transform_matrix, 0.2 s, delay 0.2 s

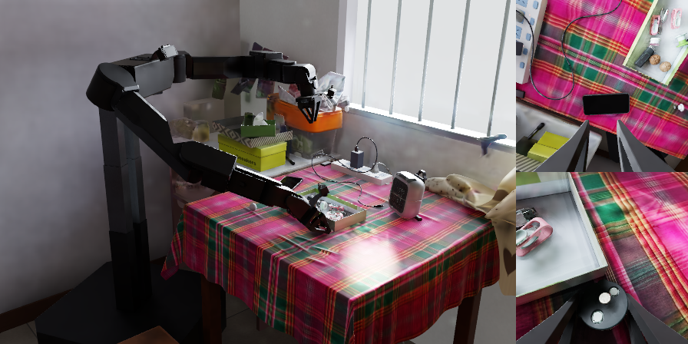R 686 -89 18, 62 41 -67, 61 -79 8, 46. L 543 258 277, 20 -3 -98, -12 -99 0, 27. Camera 1045 -1661 792, -33 88 -34, 94 35 0
right matrix: 0.498 0.611 0.615 0.686 0.463 -0.788 0.407 -0.089 0.733 0.082 -0.675 0.018; gripper: 0.046
left matrix: 0.973 -0.120 0.197 0.543 -0.117 -0.993 -0.025 0.258 0.199 0.001 -0.980 0.277; gripper: 0.027

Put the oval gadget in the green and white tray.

right matrix: 0.498 0.614 0.613 0.683 0.464 -0.785 0.410 -0.089 0.733 0.080 -0.675 0.048; gripper: 0.002
left matrix: 0.973 -0.120 0.197 0.543 -0.117 -0.993 -0.025 0.258 0.198 0.001 -0.980 0.277; gripper: 0.028
